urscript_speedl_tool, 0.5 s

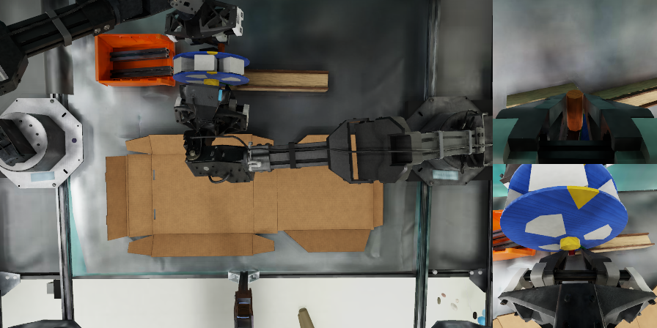R -52 806 137, 14 64 75, 99 -8 -12, 29. L -45 784 238, 37 92 -11, 93 -38 -2, 14. Camera 864, 1 100 -3, 100 -1 0

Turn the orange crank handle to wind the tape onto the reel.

speedl(in_tool([-0.003, 0.082, -0.050, 0.32, -0.13, -0.46]), a=5) # right
rq_move(110) # right
speedl(in_tool([-0.002, 0.023, -0.009, 0.00, 0.00, -0.01]), a=5) # left
rq_move(255) # left
